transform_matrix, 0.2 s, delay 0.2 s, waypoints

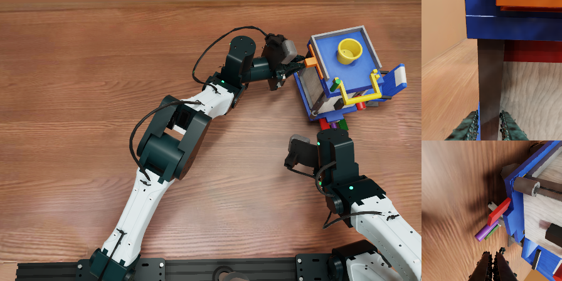R 287 -244 90, 69 -23 -68, 69 -7 72, 0. L 489 -194 118, 20 -98 -9, -98 -20 1, 14. Camera 18 46 899, 33 -1 -95, -3 -100 0
right matrix: 0.214 0.688 0.694 0.287 0.971 -0.071 -0.229 -0.244 -0.108 0.723 -0.683 0.090; gripper: 0.000
left matrix: 0.030 -0.980 0.198 0.489 -0.082 -0.200 -0.976 -0.194 0.996 0.013 -0.087 0.118; gripper: 0.014

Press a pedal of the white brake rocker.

right matrix: 0.207 0.689 0.695 0.287 0.974 -0.074 -0.216 -0.244 -0.098 0.721 -0.686 0.089
left matrix: 0.009 -0.998 0.066 0.486 -0.081 -0.067 -0.994 -0.206 0.997 0.004 -0.082 0.118; gripper: 0.000
